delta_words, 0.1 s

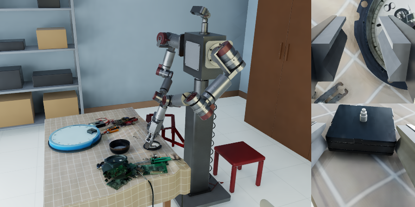R -17 899 1842, -25 39 -89, -96 0 27, 55. L -44 875 1616, -29 94 17, 51 0 86, 26. Camera 916, 0 34 94, 100 0 0

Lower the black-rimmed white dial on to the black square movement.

R right 0 close 10 L down 2 tipaway 0 close 1
